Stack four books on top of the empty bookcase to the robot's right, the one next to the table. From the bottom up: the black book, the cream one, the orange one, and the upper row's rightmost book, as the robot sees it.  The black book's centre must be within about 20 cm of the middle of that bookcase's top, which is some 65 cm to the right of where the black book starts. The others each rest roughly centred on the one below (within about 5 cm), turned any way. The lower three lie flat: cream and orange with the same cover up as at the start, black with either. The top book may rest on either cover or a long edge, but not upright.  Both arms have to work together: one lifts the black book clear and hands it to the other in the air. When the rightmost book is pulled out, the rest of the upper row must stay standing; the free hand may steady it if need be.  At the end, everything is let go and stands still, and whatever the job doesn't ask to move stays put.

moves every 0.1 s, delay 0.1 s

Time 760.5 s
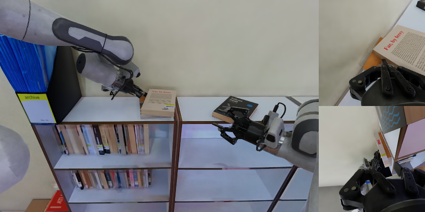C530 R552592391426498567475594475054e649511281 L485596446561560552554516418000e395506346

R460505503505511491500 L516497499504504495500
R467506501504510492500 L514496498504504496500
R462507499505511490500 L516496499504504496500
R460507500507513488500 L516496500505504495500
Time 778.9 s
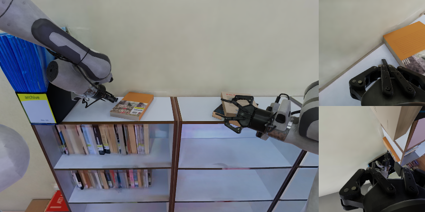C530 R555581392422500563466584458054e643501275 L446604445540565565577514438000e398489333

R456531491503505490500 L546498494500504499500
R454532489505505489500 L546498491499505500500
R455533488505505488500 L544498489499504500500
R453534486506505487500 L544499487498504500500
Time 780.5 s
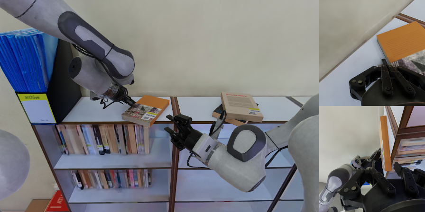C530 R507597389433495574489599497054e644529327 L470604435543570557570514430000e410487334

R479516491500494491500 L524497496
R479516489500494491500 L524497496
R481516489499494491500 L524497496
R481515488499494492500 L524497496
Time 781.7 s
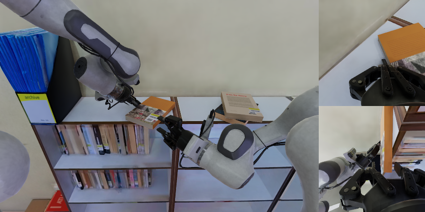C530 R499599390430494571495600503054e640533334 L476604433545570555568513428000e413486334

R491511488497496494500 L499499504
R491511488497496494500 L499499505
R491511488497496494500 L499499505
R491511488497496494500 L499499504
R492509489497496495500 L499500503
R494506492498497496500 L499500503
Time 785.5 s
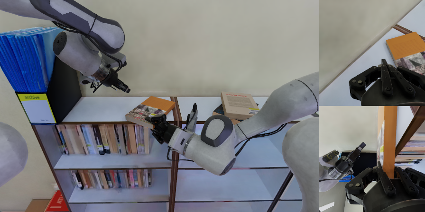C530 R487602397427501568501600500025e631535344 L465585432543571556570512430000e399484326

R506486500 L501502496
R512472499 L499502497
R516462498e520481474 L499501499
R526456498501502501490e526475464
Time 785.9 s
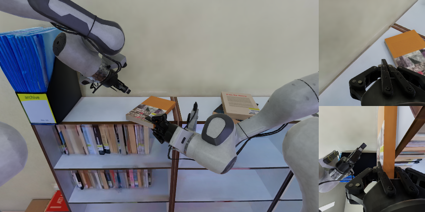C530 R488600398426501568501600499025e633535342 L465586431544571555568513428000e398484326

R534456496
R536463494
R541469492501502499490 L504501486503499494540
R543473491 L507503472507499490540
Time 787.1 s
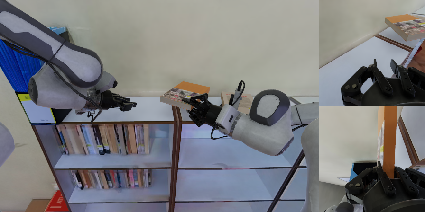C530 R527580399431503573501600498025e654527298 L473589405563542565570506429042e388479307

R538481489e509516441 L503520466509495491500e504497497
R535482489503499502490e508527443 L503520471509494491500e506499505
R536482489503499503490 L501525477508492493500
R537482489503499504490 L500530482508491495500
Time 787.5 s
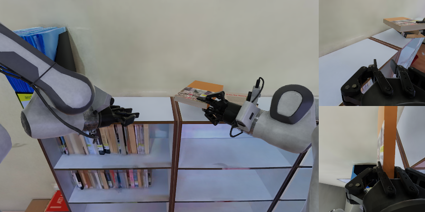C530 R540579398432505573503600497025e656529284 L476592395566531568571502430042e387479306

R535482489503499504490 L501532486507491496500
R536482490504499504490 L501537492506490498500e492528549
R536482490504499505490e488526437 L500540497505489499500e479543554
R535481490504500506490e481479443 L500542500504488499500
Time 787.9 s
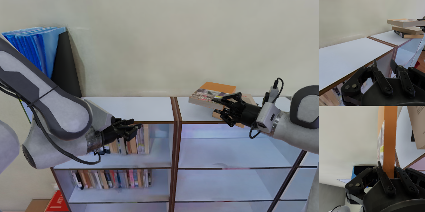C530 R555579397432505573504600497025e655541265 L479601388564521574575501434042e386485317

R536483488503499505490e473436448 L500548504502487500500
R535491481501497503490 L500554507501485500500
R528501476498494500490 L500557512500485501500e465587555
R524507474497493499490 L501561514500485502500e469594551
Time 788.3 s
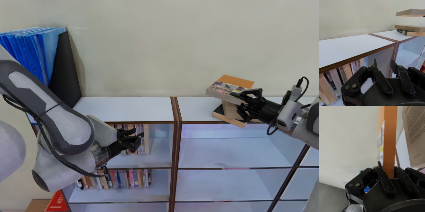C530 R571573398437497577499600503025e651538252 L481610387560517578580500439042e381497329

R523510475496492499490 L501565515499485503500
R522509477496492500490e469429496 L501566514499485503500
R524513477497494501490e471440497 L502567512499486504500e490595535
R526517476497496501490 L503568511500486504500e496594529
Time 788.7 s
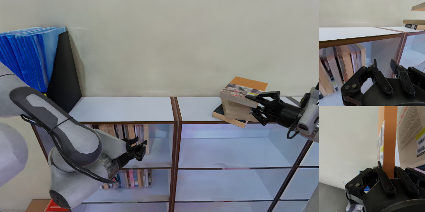C530 R583575394436499577501600503025e642522244 L483623389551516584586497449042e375519341

R525519475497497501490 L502566510500487504500
R513513479498496502490 L502566514500487505500
R501506484498495503490 L502565517501488505500
R490501489499494503490 L502558518501490505500e513568511
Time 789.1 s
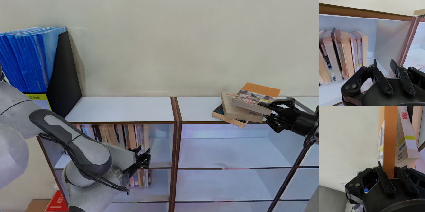C530 R594580390439501579503600501025e637514242 L486637392542517589591495458042e375540347

R485498491499493503490 L501555525501491506500e515558509
R484498492499493503490 L500550530501492506500
R485498492499493503490 L498546532502492506500
R485498493499494503490e496482511 L497536524501494506500
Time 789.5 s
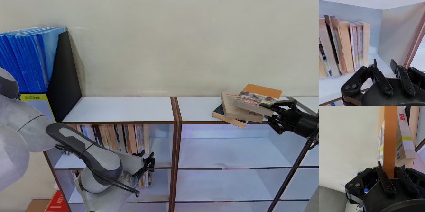C530 R595580389439501579503600500025e636513242 L488650400534517592594494466042e378556350

R485498493499494503490e496481512 L498531522501495507500
R485498493499494503490 L498526520501496506500e519511509
R486498494499494503490 L497524521500496507500e519508509
R486497494500495503490 L496523520500496507500
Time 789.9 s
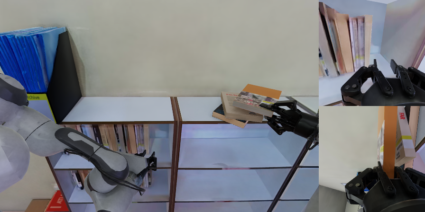C530 R594580389438501578503600500025e636512242 L489654405532516593595495468042e381561351

R487497495500495503490 L495522517499496506500
R487497495500495503490 L495521514499497506500
R487496495500495503490e497482513 L494521512498497505500
R487496495500495503490e496481513 L494521512498497505500
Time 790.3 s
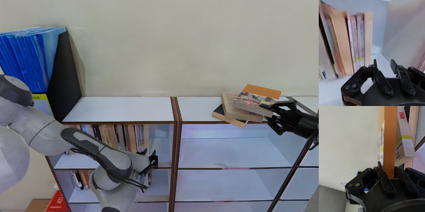C530 R594580389438502578503600500025e636511242 L490656409530515594595496470042e383563352

R487497495500495503490 L495521512498497505500
R488497496500495503490 L495521511498498505500
R488497497500496503490 L495520508498498505500
R488496497500496503490 L495519506497498505500
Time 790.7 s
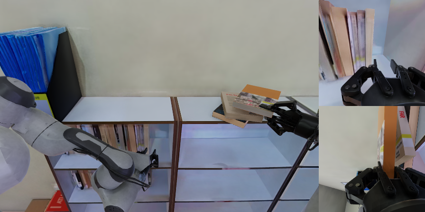C530 R594581388437502578503600500025e635510243 L490657412529514595596497471042e384564352

R488496497500496503490 L495517504497498505500
R488496497500496503490 L494516503497499505500
R488496497500496503490 L494516502497499505500
R488496497500496503490 L493516502498499505500
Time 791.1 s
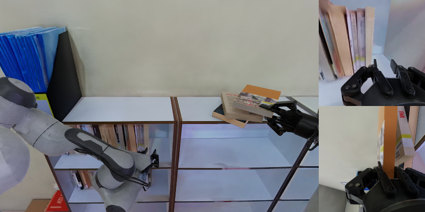C530 R594580388437502578503600500025e635510243 L491657412529514595596496472042e385565353

R489497497500496502490 L493516503498499505500
R491498498500497502490 L493516503498499505500
R495499499 L493516502498499505500
R498498500 L494516502498499505500
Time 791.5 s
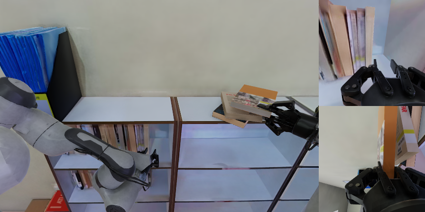C530 R591580388435501576501600499025e635507245 L490657412528514595596496472042e385565353

R499497500 L494516502498499505500
R499497500 L494516502498499505500
R499497500 L494516502498499505500
R499497500 L493515502498499505500
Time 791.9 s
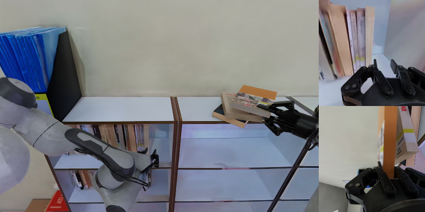C530 R591580388435501576501600499025e635506246 L490658412528515595596496472042e385565353

R499497500 L494514501498499505500
R499497500 L496510500499500504500
R499497500 L496508499499500503500
L496507499499500503500
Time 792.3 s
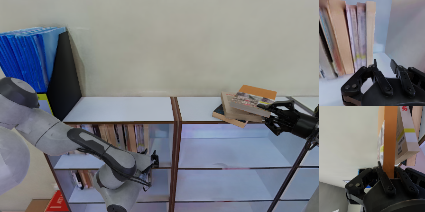C530 R591580388434500575500600500025e635506246 L490660413527516595596498473042e386565353

L495507499499500503500
L495506499499500503500
L495506499499500503500
L495506499499500503500
L495506499499500503500
L495506499499500503500
L496505499
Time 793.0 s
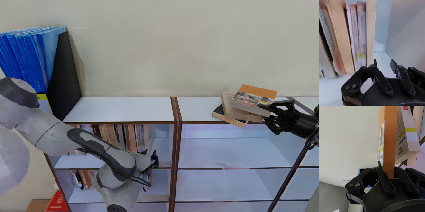C530 R591580388434500575500600500025e635506246 L490660413527517595596498473042e386565353

L498503500
hold
hold
hold
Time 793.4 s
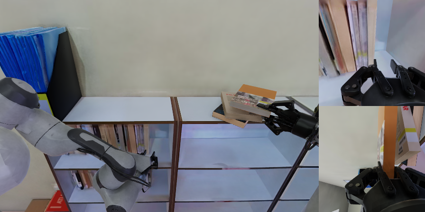C530 R591580388434500575500600500025e635507246 L489662413526518595596500473042e386565353

hold
hold
hold
L500498500
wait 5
R501514503
R501529505
R500532507
R498527507
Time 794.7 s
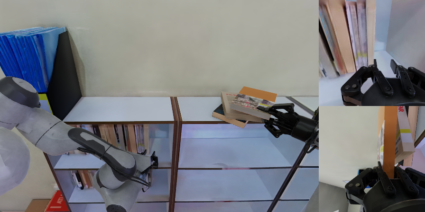C530 R592584388435500576500600500025e637508247 L489662413527518595596500473042e386565354

R498520506
R499513504500499498530
R500509502499499498530
R500509501498499498530
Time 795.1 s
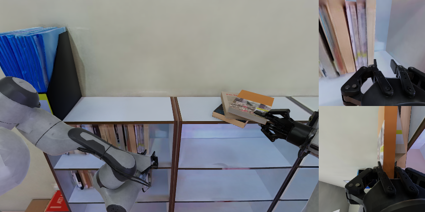C530 R591588389435497576498600502033e641512251 L489662413527518595596500473042e386564354

R499510500498499498521
R499511499497499497512
R499511498497498497500e501498505
R499512498497498497500
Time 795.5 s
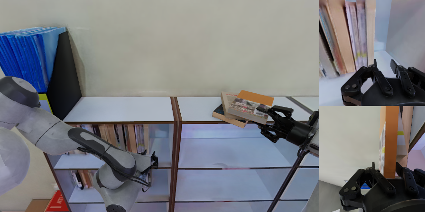C530 R591587390435496576498600503055e642513251 L489661413527518595596500473042e386564354

R499512498497498497500
R498512498497498497500
R498512498497498498500
R498512497496498498500
R498511497496499498500
R498511497497499498500
R507511485497499498500 L499500506
R515511472497499498500 L499500511
R518511468496498497500 L499500513
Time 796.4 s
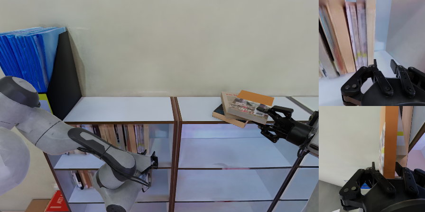C530 R592587389435496576498600504055e641513250 L489661413527518595596500473042e386564354

R523512459495498497500 L500500517
R523513453493498497500 L502500521
R517515456493497497500 L503500520
R514509478492496497500 L504500520
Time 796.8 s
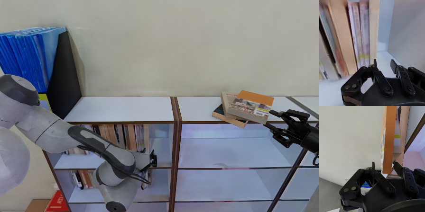C530 R600586381437493577498600507055e636509244 L488661416526518595596500473042e386563354

R511503501492496498500e494478516 L505501520
R510497518492495498500e504483524 L505501520
R513492530492495498500 L505502521
R516490536492496498500 L505502521
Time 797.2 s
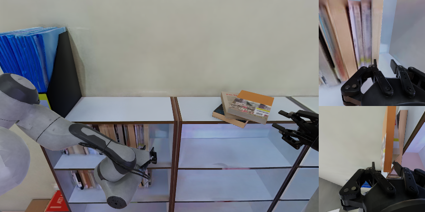C530 R606584380437493577498600507055e633506244 L487661420526518595596500473042e387562354

R518489538492496498500 L505502521e503505500
R506496537492497498500 L505502523e503506500
R495502537492498498500 L504501526
R484508536492499498500 L502501523
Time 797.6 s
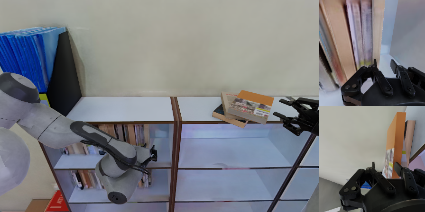C530 R610579391435494576499600506055e637505251 L488661423527518594596500472042e387562354

R479510537493500498500 L501502521
R478509537494500498500 L505502521
R478508538496500498500 L510502521
R484507529496500498500 L515502521
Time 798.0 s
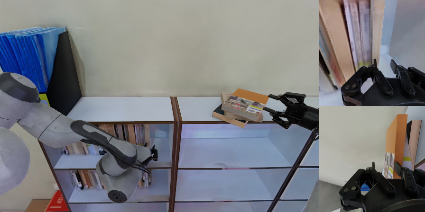C530 R604579400434497575499600503055e642507259 L489661424528519594596500471042e388562355

R491507520497501498500 L519502522
R504507498497501498500 L520502522
R516507480497501498500 L519502523502498500500
R500500500500500500500 L500500500500500500500
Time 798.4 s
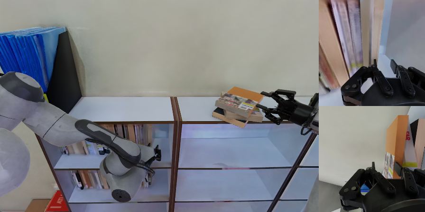C530 R602579405434496575498600503055e645510262 L494660423530519593595499470042e390562356

R500500500500500500500 L500500500
R492503503 L497500499
R493505502 L497500500
R496506501498499498500 L497500500
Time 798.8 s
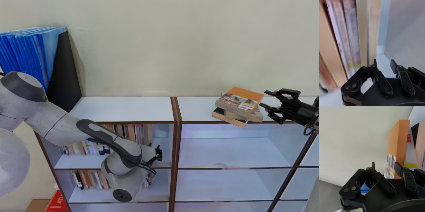C530 R603577405435493576496600506055e645510260 L495660423530520593595499469042e391562356

R497507501497499498500 L497500500
R497508501497499498500 L497500500
R497508501497499498500 L497500500
R497508501497499498500 L496500500
R497508501497499498500 L497500500
R497508501497499498500 L497500500
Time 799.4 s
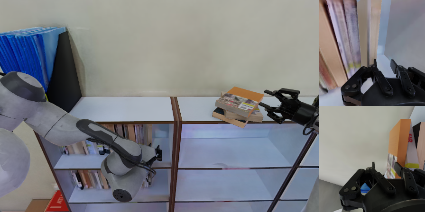C530 R603577405435493576496600506055e645511260 L494660423530520593595499470042e391562356

R498508501497499497500
R499508500497499498500
R499506500497499498500
R500505499
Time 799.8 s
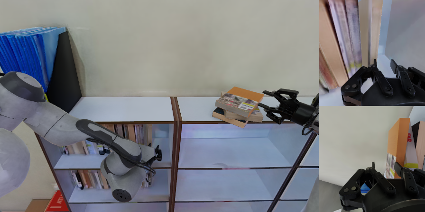C530 R602578405435494576497600505055e645511261 L494660423530520593595499470042e390562356

R500504499
R500504499
R500504499
R500504499
R500504499
R500504499
R500503499
R500502499
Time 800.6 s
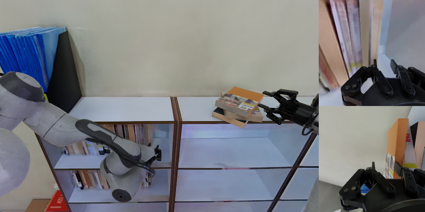C530 R603579405435495576498600504055e645511261 L494660423529520593595499470042e390562356

hold
hold
hold
hold
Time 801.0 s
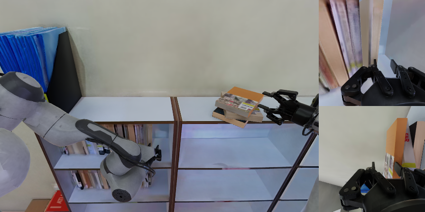C530 R603579405434496575498600504055e645511261 L494660423530520593595499470042e390562356

hold
hold
hold
hold
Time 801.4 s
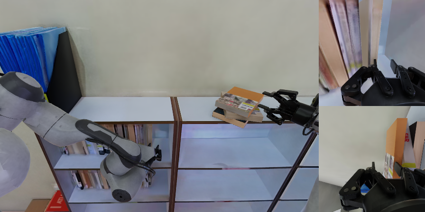C530 R603579405434496575498600503055e645511261 L494660423530520593595499470042e390562356

hold
hold
hold
hold
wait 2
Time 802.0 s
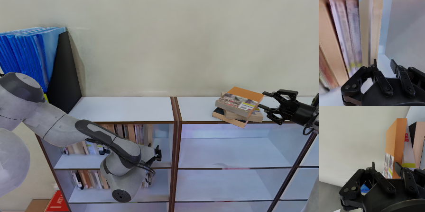C530 R603579405434497575499600503055e645510261 L494660423530520594595499470042e390562356

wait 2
R509499488 L501495493
R519499477 L501491484
R521498476 L501490483
R526498469500500500500 L498481489503496500500e488504494
R527499464499499500500 L493473497505491499500e489508493
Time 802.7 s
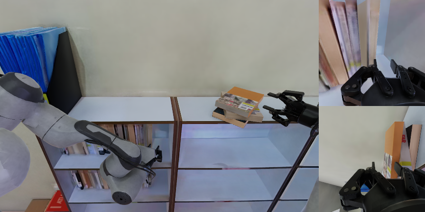C530 R608578401434498575500600502055e642508257 L494658420529518594596500471042e389563355

R520500469 L493475501505491499500
R521501468 L494474503505490499500
R520501469 L494475503505490499500
R519501470500498501500 L495475503505490499500
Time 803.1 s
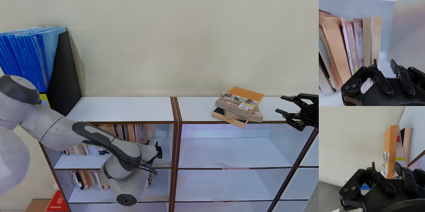C530 R615578393434499575500600501055e638504253 L492652421520513597598500479042e388564354

R515500478 L497483501503492499500
R515499481 L497486500502493500500
R513498484 L497488500502494500500
R512498485501498501500 L497489501501495500500
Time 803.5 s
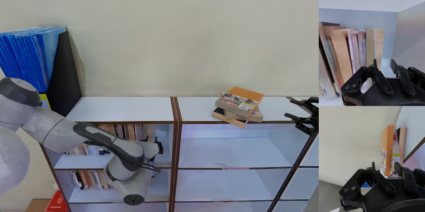C530 R619579387433500574501600500055e634502250 L491645423512507599599501488042e388567354

R512498485 L498490501501495500500
R511498486 L499491500501496500500
R510498487 L499492499500496500500
R509498488 L500493499500497500500
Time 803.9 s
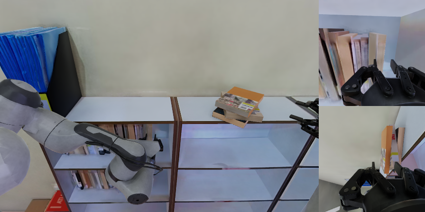C530 R622579384433501574501600499055e633501250 L490643423508504600600501492042e388568354

R509498488 L500493499500497499500
R508498489 L500494499
R507498491 L501496498
R505498493 L501498498
